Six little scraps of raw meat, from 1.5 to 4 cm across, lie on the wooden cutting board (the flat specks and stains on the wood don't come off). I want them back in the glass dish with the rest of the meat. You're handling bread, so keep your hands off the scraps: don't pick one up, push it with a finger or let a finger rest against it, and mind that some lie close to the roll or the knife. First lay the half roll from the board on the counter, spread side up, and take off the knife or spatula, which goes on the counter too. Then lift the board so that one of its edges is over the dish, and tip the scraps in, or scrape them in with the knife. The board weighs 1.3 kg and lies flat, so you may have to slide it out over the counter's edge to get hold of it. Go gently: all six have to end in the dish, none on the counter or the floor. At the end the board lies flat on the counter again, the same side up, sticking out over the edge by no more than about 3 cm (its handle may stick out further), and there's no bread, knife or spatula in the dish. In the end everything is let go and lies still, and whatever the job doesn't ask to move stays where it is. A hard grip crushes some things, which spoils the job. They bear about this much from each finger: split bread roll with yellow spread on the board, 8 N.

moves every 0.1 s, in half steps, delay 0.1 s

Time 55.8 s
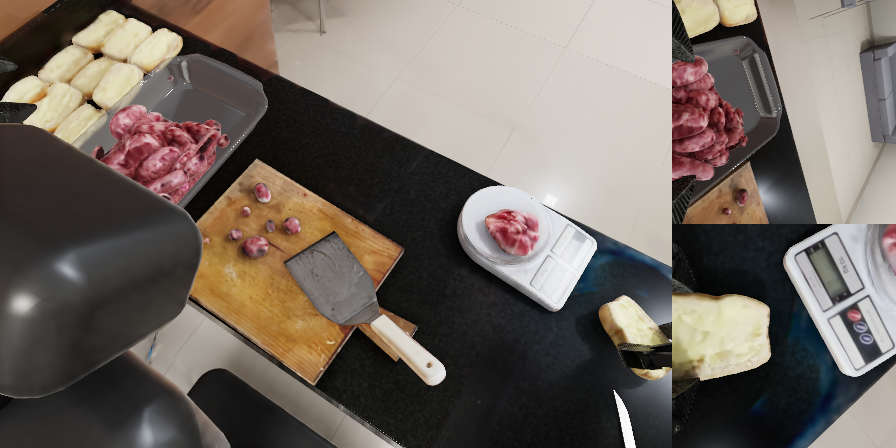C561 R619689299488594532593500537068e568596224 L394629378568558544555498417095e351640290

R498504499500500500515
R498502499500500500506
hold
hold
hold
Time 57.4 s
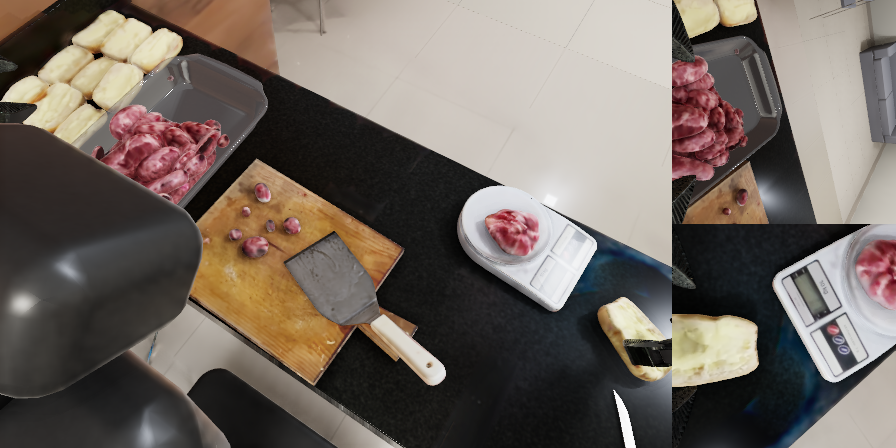C561 R612675299487595530592500538085e568590218 L394629378568558544555498417095e351640290

R398444524497486496500
R385450527497484496500
R378454527497484496500
R378454527497484496500e499504497
R376454526499484497500e500510509
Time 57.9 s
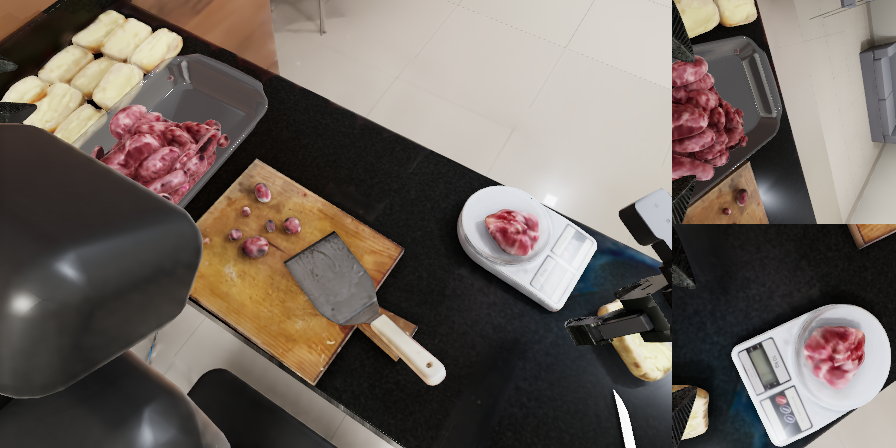C561 R587664303487596525588500547085e568585213 L394629378568558544555498417095e351640290

R370464525498484499500
R369470518498488499493
R369468518501490498493
R371468515503492499485
R367472513502494501488
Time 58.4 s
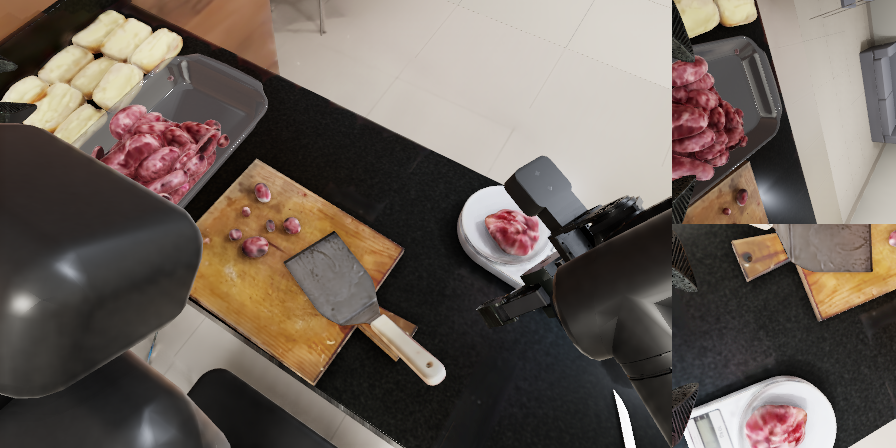C561 R555656307486597521584500554079e568587219 L394629378568558544555498417095e351640290

R371480506502496501485
R377476502503496499490
R384482485502500496491e502456553
R381488473501500498495e501456541
R399494464e501460521
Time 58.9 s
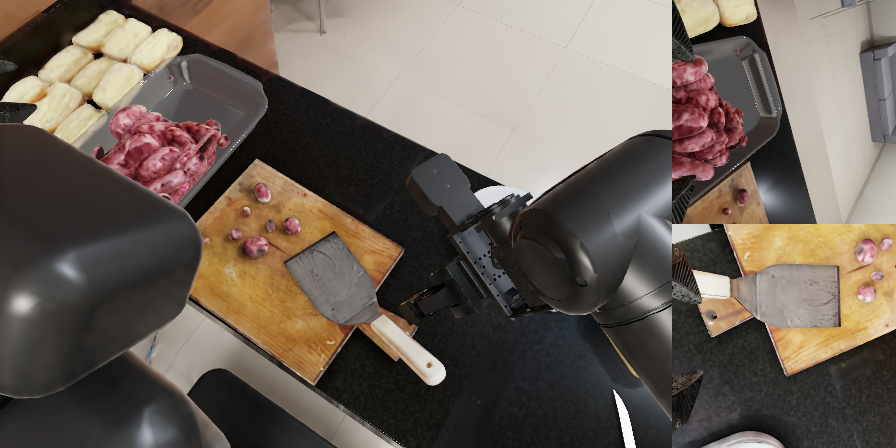C561 R529654306485597521583501556061e569585230 L394629378568558544555498417095e351640290

R426502460e500470504
R472504476
R497500496
R503498504
hold
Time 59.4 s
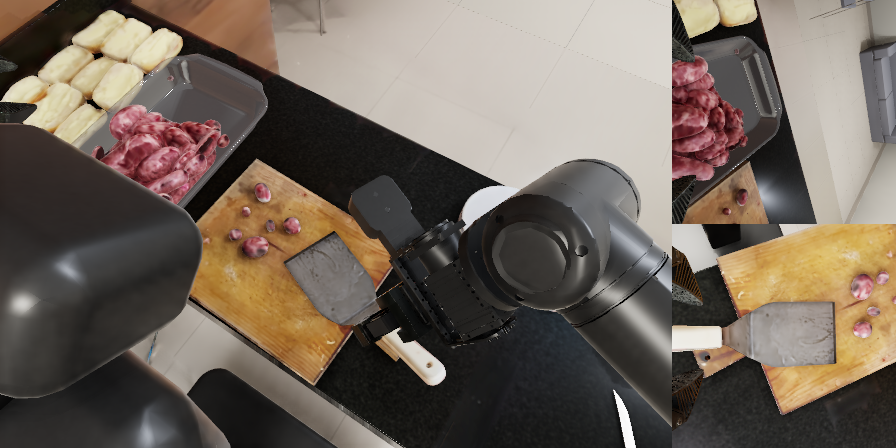C561 R517655300485597521583500556060e569580232 L394629378568558544555498417095e351640290

hold
R505514496500498500495
R508530488500498500495
R506546479500498500490
R506554476499498502492
R501552480499498502491
R499546488499500502494e500506487
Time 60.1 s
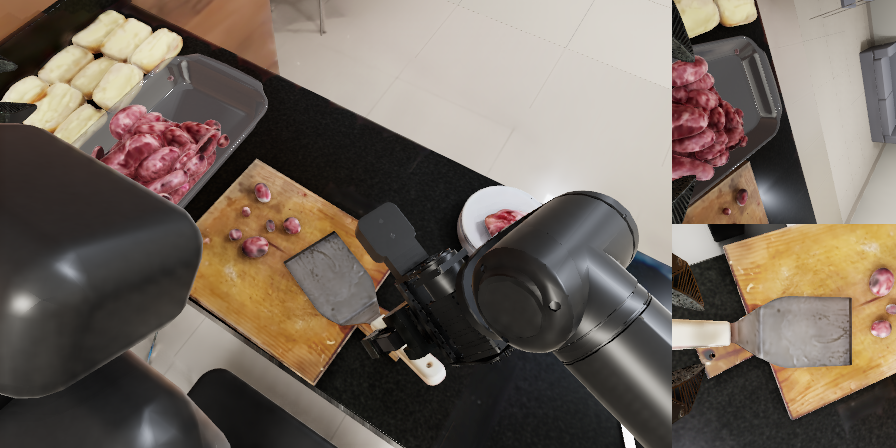C561 R519664297486597522582499557050e569584227 L394629378568558544555498417095e351640290

R495536493499500502495e500498496
R501526494
R499512497498500499460
R497504496497500501460
R499500502500500500465
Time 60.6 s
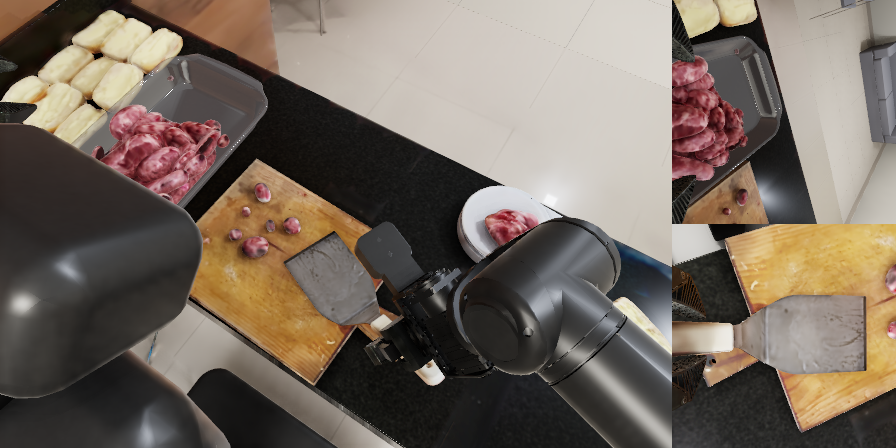C561 R519671296486597521582500557031e569586226 L394629378568558544555498417095e351640290

R499500502500500500472
R500500500500500500472
R500500500500498500472
R500488500
R500474500
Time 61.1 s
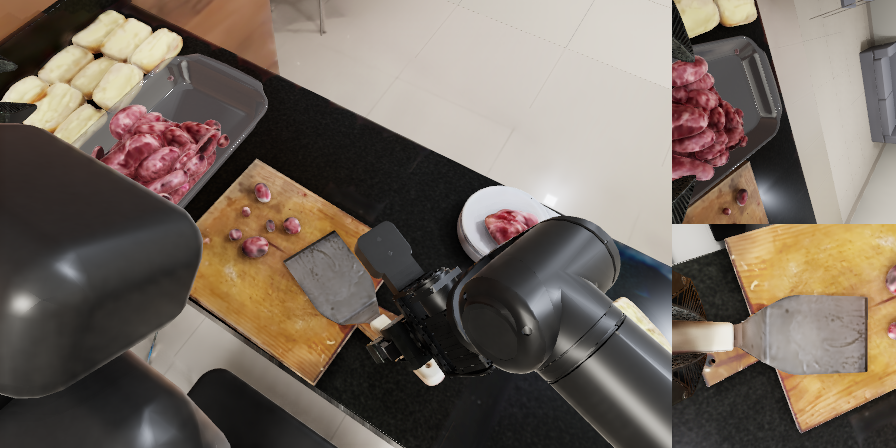C561 R519671296485597521582500557028e569585226 L394629378568558544555498417095e351640290

R502452505
R503436508
R505436512
R507442513
R506466510
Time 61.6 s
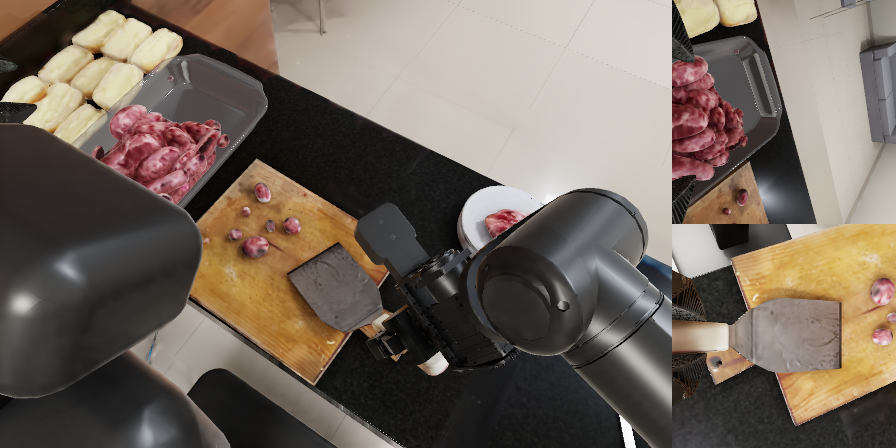C561 R518658295485597520582501558028e569580226 L394629378568558544555498417095e351640290

R505486512e499484497
R502496505e499488497
hold
hold
hold
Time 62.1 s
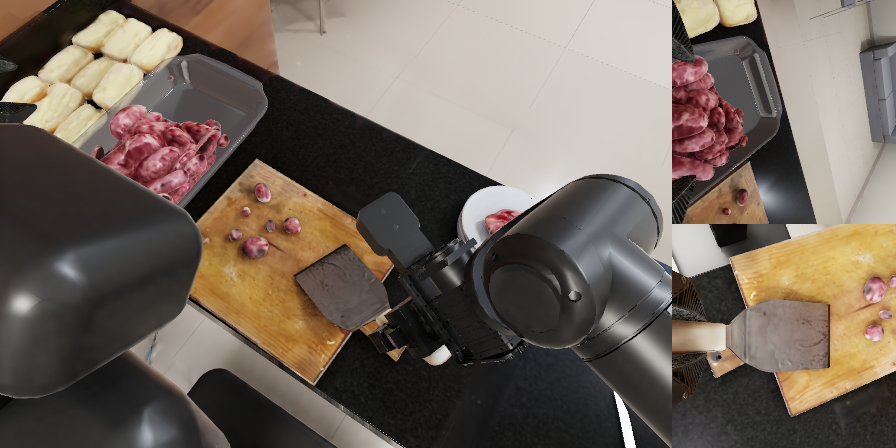C561 R519656296486597521582500558028e569577227 L394629378568558544555498417095e351640290

hold
R501484503
R503466504
R506448510
R508438515
R517436533
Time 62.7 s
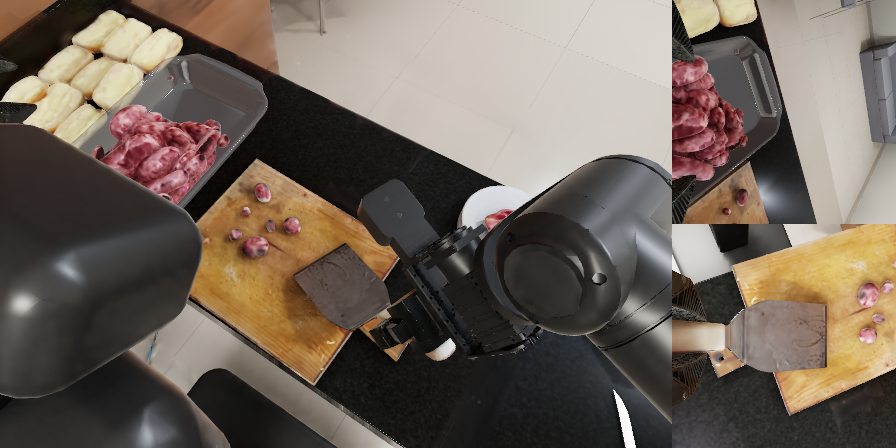C561 R519649296485597520582501558028e569574228 L394629378568558544555498417095e351640290

R524438546504498500490e495460518
R529448566506496501490e495470527
R537458582506496501490
R531472597505492503490
R523482604504490502490
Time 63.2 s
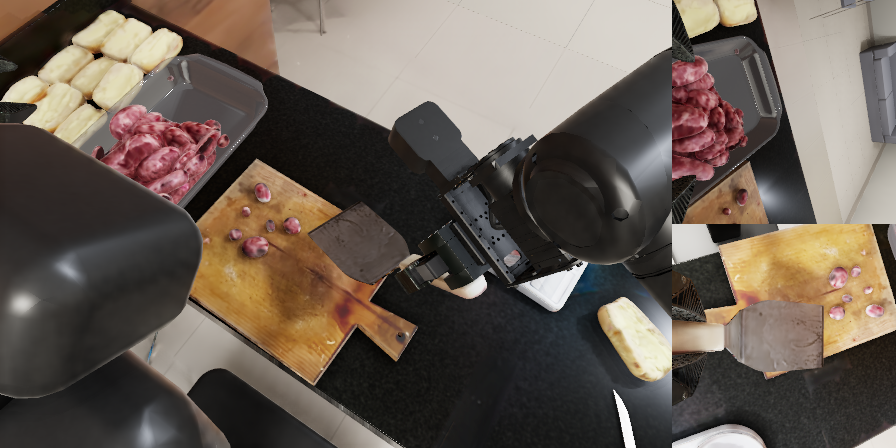C561 R526636311483596523580500560028e568568235 L394629378568558544555498417095e351640290

R512492607503488504490e486482567
R510498613503486504490e480472569
R515502611500486500490
R509502615500486500490
R498508614500488500490
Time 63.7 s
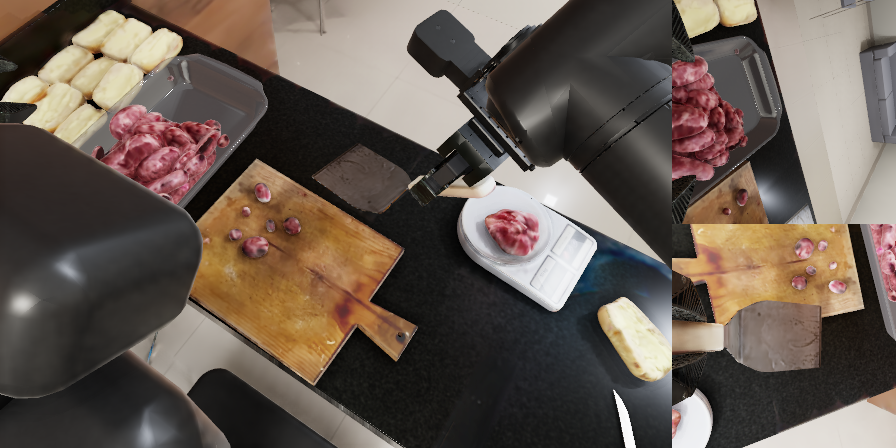C561 R530634343477595523571500571028e562566255 L394629378568558544555498417095e351640290

R490512612502488501490
R477516607502488501490
R470522602500490500490
R466524597500490500490e438528590
R466524593500490500490e432534584
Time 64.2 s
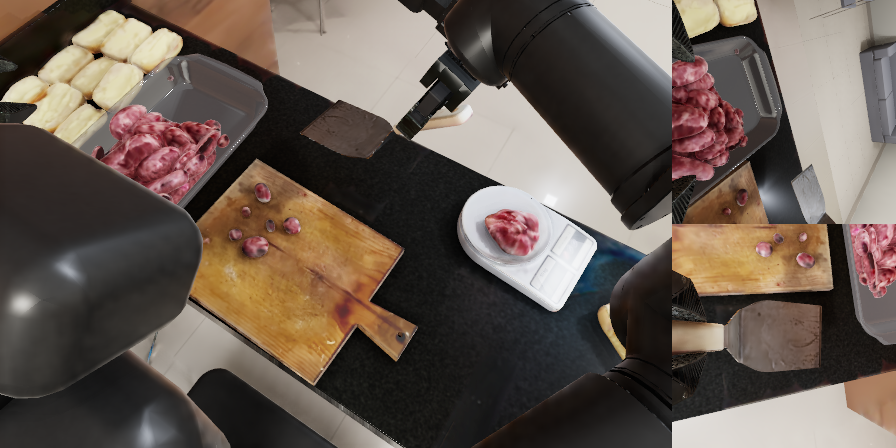C561 R527637368475594522564499577028e552566274 L394629378568558544555498417095e351640290

R465520577499492502490
R471516561499492502490
R485510533
R495506509
hold
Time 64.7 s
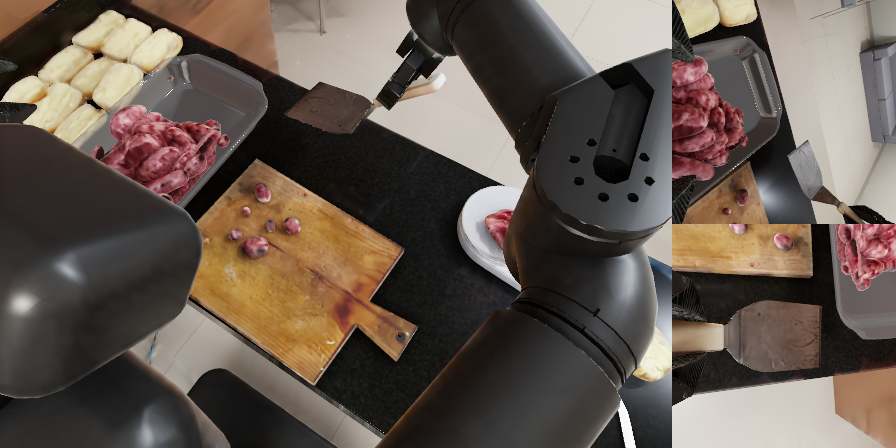C561 R521641383472594520559500581028e540571288 L394629378568558544555498417095e351640290

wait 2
R508520497503502504490
R513538497505500507490
R520564492507500513490
R521576490511502514490
R523586485510502516490
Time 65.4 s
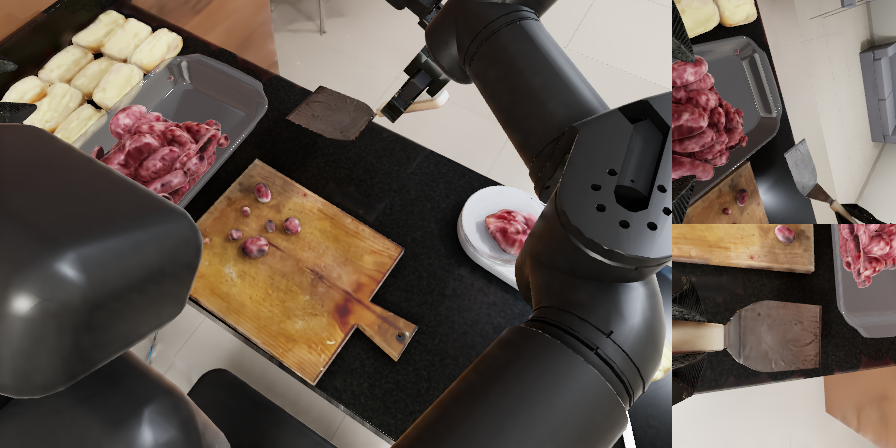C561 R523649383467591525559499581028e544578285 L394629378568558544555498417095e351640290

R523588485509500518490
R523584487508502515490e517576471
R523580490505504512490e508572475
R508562493503502511490
R505552491
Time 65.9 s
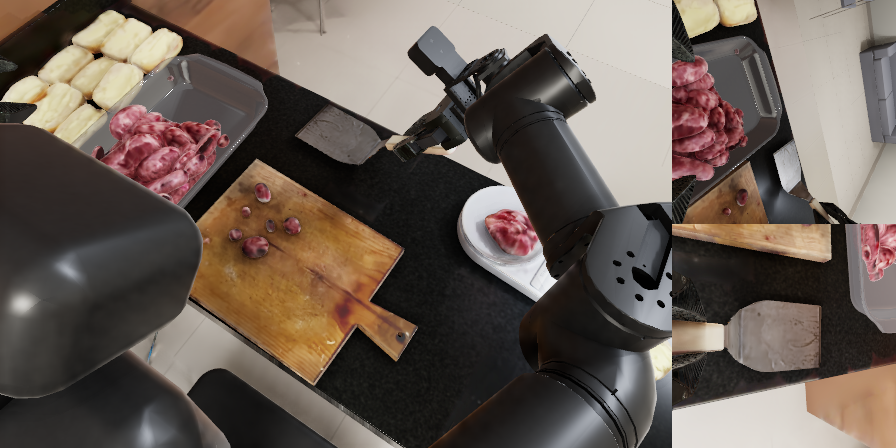C561 R529671380456584532559500580028e550594277 L394629378568558544555498417095e351640290

R504532497
R502520501
R500512500500500500532
R498508499500500500532
R498504499500500500528
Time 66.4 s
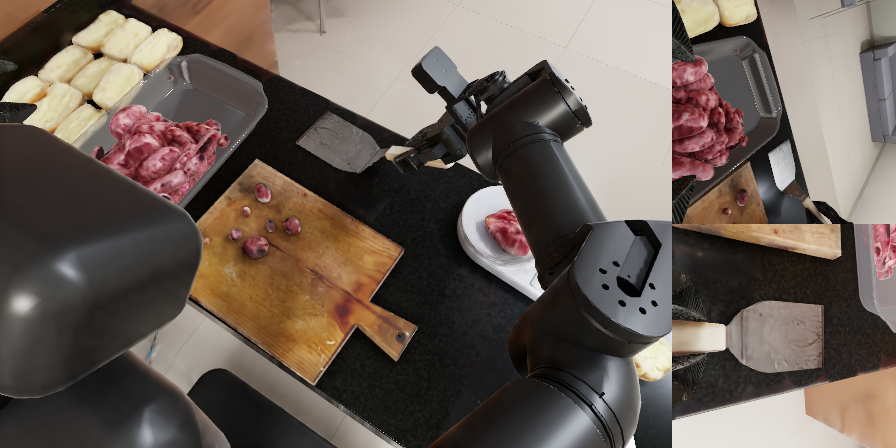C561 R529675380455583533559500580039e549597277 L394629378568558544555498417095e351640290

R500502500500500500513
hold
hold
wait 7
R500480500 L505506496508506511500
R501458498 L510512489516514522500
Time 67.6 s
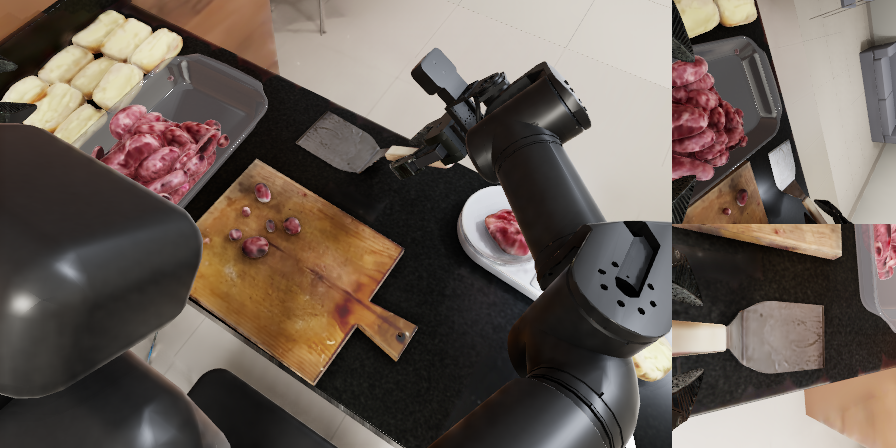C561 R529674380455583532559501580059e550597275 L394630378567559545554502416095e351639287

R496438487504500502500 L518520482520520531493
R493430474504500505500 L520524479525524535493e484476431
R487440446507500508506 L527530469530530538488e488472409
R482448426511502510506 L524536463533530541491
R483468401512500515509e556524378 L532540460534532535488
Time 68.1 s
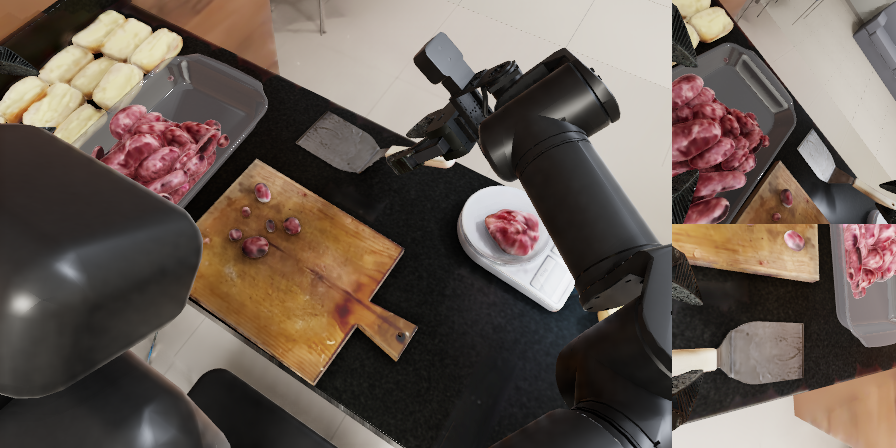C561 R525661372452580536559500581062e557593266 L399634374558566547531536412087e351636274

R484480391513500518507e544536365 L536540456534532531491
R493502382513502523509 L535540450531528523487e525448380
R497510379515500523507 L538538448530526516490e520428382
R509522377514502525509 L532542442529520510486
R510526375516502526507 L531542440525516504490
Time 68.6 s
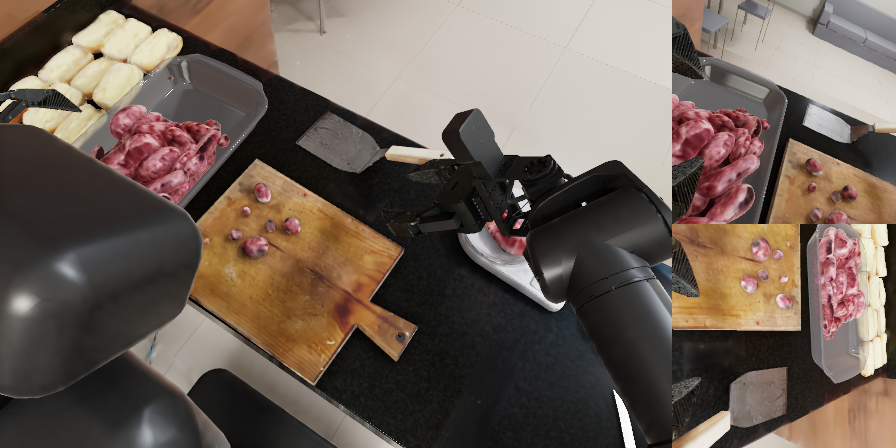C561 R520657346438563546558498581074e566598233 L409640364557560556498570428071e356624247

R516536378514502525508 L524548427520512501487e458310438
R512542380510502523505e481502398 L525542425518508496491e472332463
R510552388509502522500e479508422 L525548416515508492491
R511558395510502521500 L526544419515504488494
R511564404506502519500 L520550425514500485500e501448494
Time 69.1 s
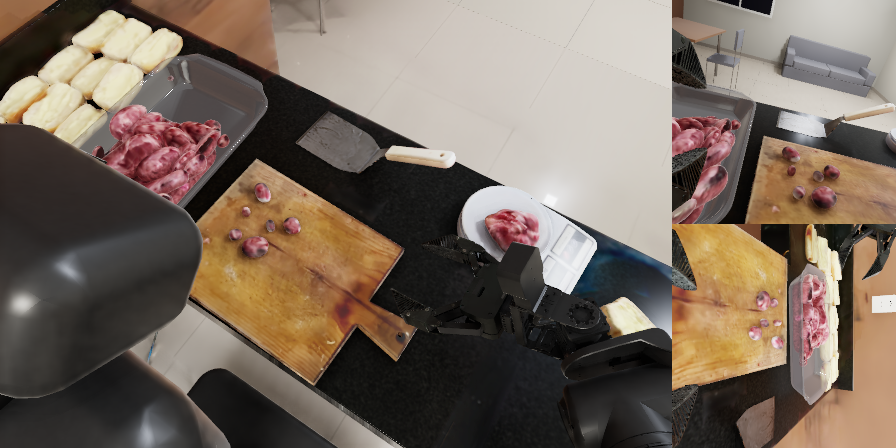C561 R522663319426540554558497581083e564600208 L417648349564541564495586449056e351589233

R510564411504502518500 L524554422513500484500e501476498
R506554427505502516500 L525566421514500487500
R503546441504502513500 L524570422517500489500
R500526469501500507500 L524572427518500491500e507540499
R499514488 L526574428521500495500e503548504
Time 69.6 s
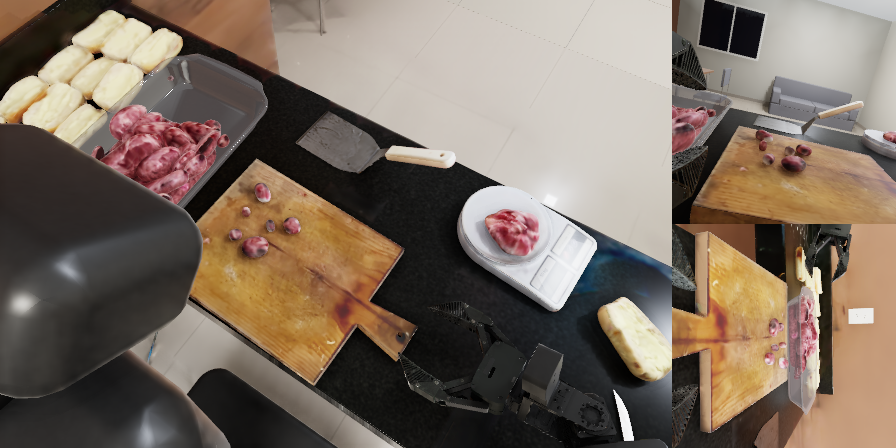C561 R524675301422526557559499581083e560605203 L423662330569522569504594466053e354588231

L528576427524502497500
L530578428525502499500
L527572435525502504500e512564508
L527566438525502504500e509562514
L525554447521502504500
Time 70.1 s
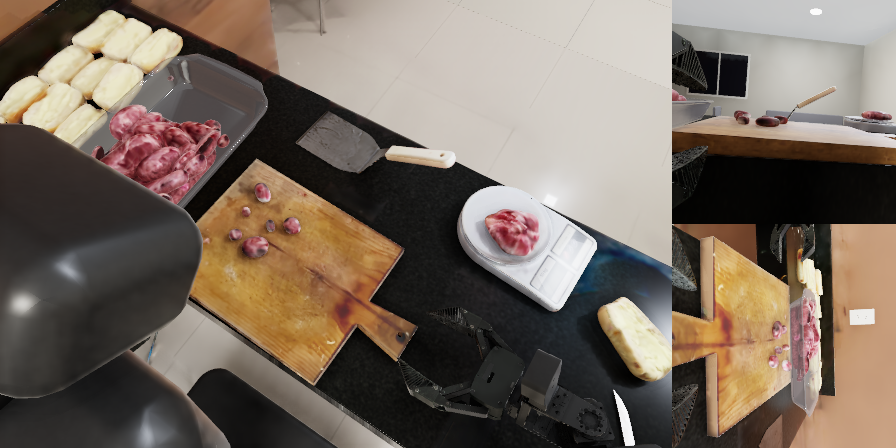C561 R524676300422526557559500581083e560606203 L429681310570504571502600493053e358602232

L522548457516502504500
L511526479510500503500e503528511
L505510494e493510510
hold
hold
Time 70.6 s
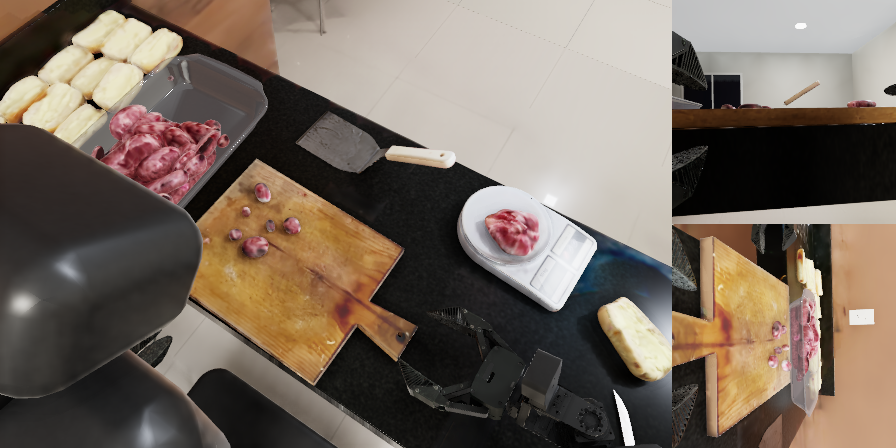C561 R524676300422526557559500581083e560606203 L432687305570500571500600501053e359609233

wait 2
R494512504 L508500506
R489522508 L512500511
R483536511 L519496519e476512524
R480544512 L526494524e470518532
R482542509 L534492522
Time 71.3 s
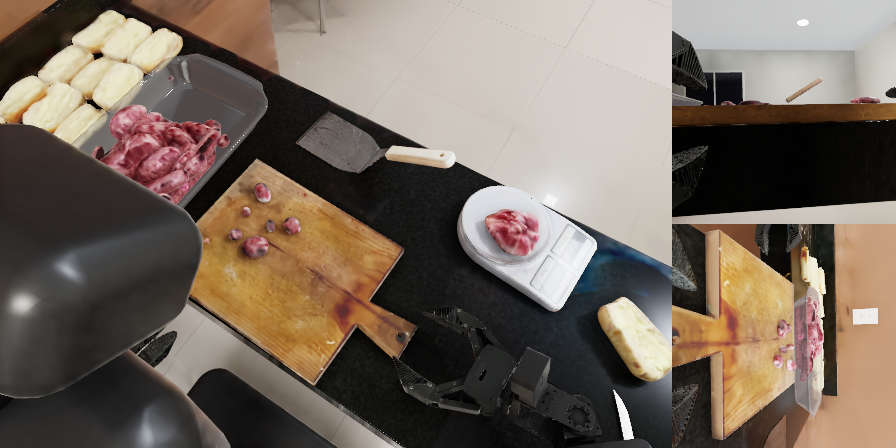C561 R522681302422526557559500581083e559610205 L434688308570501572499600500053e357611236

R487536507 L531494523
R494528504 L523494521e482518527
R496520500 L518494518e474516534
R497512496500498500460 L515494506
R497506496500498500460 L508494502
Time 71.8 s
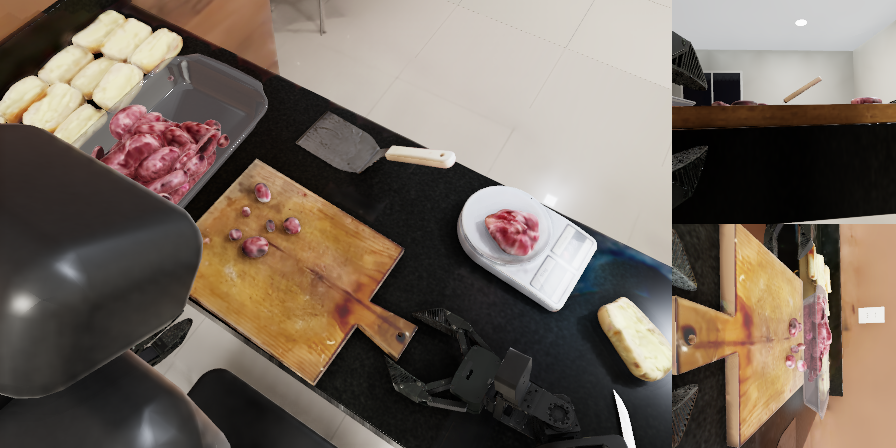C561 R520688303422526557559500581077e557616209 L440687313570500571500600500053e353615242

R498502499500500500460
R498502499500500500460
R498502499500500500460
R498502499500500500460
R492502489
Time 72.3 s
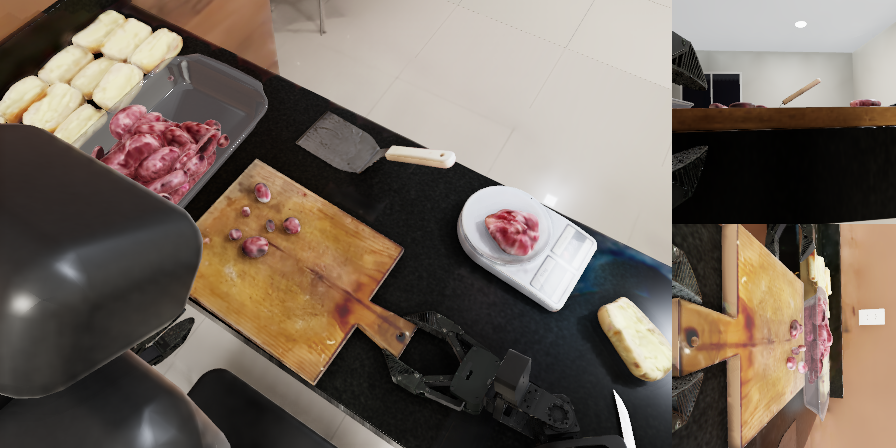C561 R520688303422525557558500581062e557616209 L440687313570500571500600500053e352615243

R487502482
R480502469 Le480506526
R475500460 Le475508532
R470500453 L506500496
R470502453
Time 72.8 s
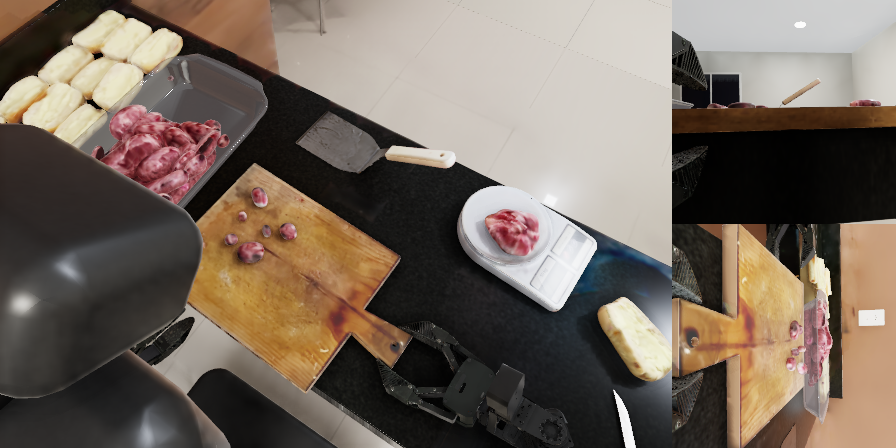C561 R517688298422525558560499580062e557614206 L440686313571500571500600500053e350616245

R470502453
R469502455 Le480508530
R469502455e492488471 Le479508532
R469502455e492490471 L505500496
R475502460
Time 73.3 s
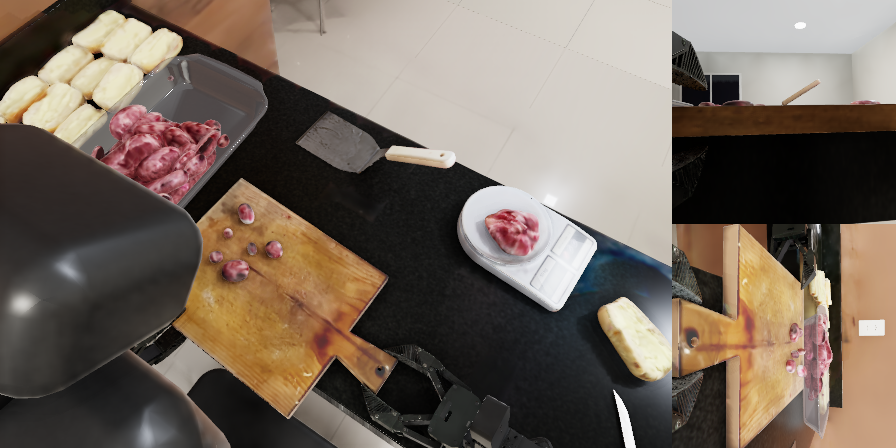C561 R510688288422525558559499580062e556611200 L440686313571499571500600501053e348617249

R479502467
R488502480
R491502486 Le489504517
R494502490 Le490504515
R496502491
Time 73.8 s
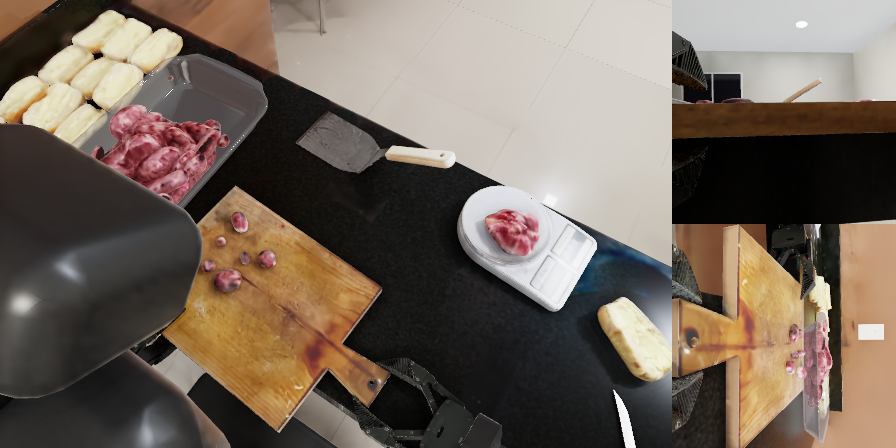C561 R508688285422525558560499580062e556610198 L440687313570500571500600500053e347617250

R495502493
R495502493
R495502493
R496502494
R497502496
hold
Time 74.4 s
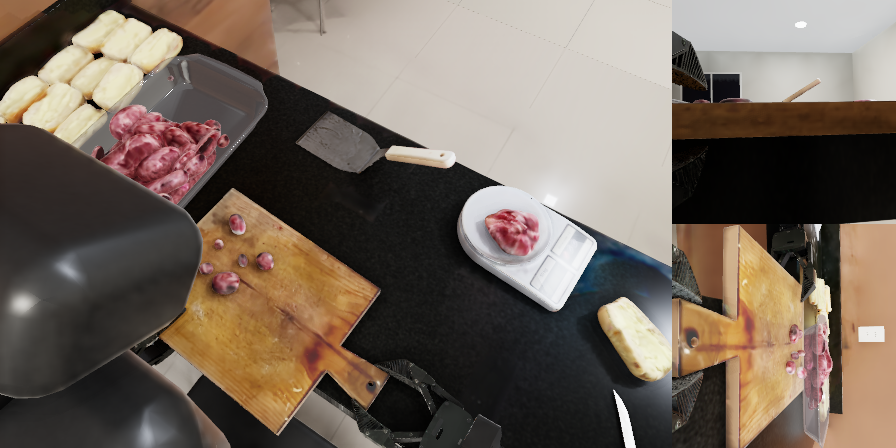C561 R508688284422525557559499581062e556610198 L440687313570500571500600500053e347618250

hold
hold
L500500500500498500460
L500500500500498500460
L500500500498500499460
L500498500500500500473
